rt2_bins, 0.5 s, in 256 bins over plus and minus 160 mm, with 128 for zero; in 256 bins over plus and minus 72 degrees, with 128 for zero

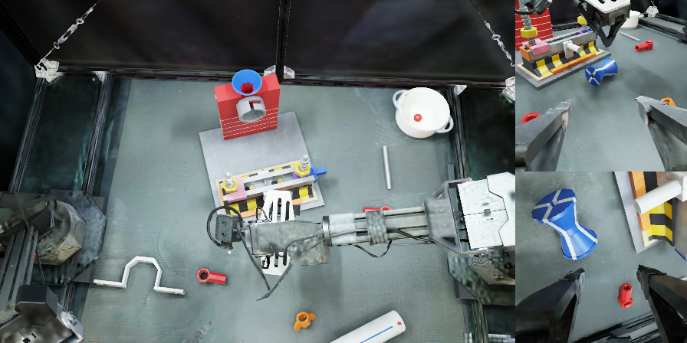R 22 -32 97, 30 -24 -92, 95 -3 32, 45. L -186 86 110, 88 -47 -7, -46 -88 5, 56. Camera -180 24 943, 36 2 -93, 5 -100 0

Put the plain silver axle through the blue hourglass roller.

0 164 94 135 143 129 95 84 128 128 128 128 128 128 14
